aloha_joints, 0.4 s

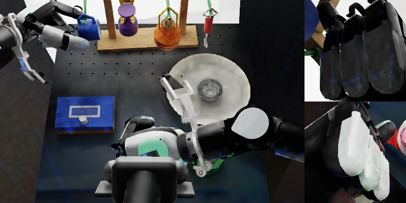R joints -17 -58 38 -115 32 -23, 320 17 134, 47 18 -86, 35 -94 0, 33, tips 21 98 77, 26 42 83, 22 75 6, 41 72 -3, 58 70 -12. L joints 32 -67 104 51 -24 -70, 579 160 137, 3 -100 3, 96 3 -27, 66, tips 25 -117 80, 28 -28 88, 13 -78 8, 31 -76 -3, 47 -74 -13. Camera 3 0 859, 48 1 -87, 0 -100 -1
[0.559, -1.177, 1.819, 0.898, -0.415, -1.221, 0.70, 0.025, -0.117, 0.080, 0.028, -0.028, 0.088, 0.013, -0.078, 0.008, 0.031, -0.076, -0.003, 0.047, -0.074, -0.013, -0.295, -1.021, 0.660, -2.008, 0.562, -0.405, 0.35, 0.021, 0.098, 0.077, 0.026, 0.042, 0.083, 0.022, 0.075, 0.006, 0.041, 0.072, -0.003, 0.058, 0.070, -0.012]

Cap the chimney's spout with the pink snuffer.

[0.567, -1.170, 1.839, 0.911, -0.441, -1.241, 0.77, 0.025, -0.116, 0.080, 0.028, -0.028, 0.088, 0.013, -0.078, 0.008, 0.031, -0.076, -0.003, 0.047, -0.074, -0.014, -0.262, -0.996, 0.632, -2.048, 0.573, -0.344, 0.42, 0.021, 0.098, 0.077, 0.026, 0.042, 0.083, 0.022, 0.075, 0.006, 0.041, 0.072, -0.003, 0.058, 0.070, -0.012]
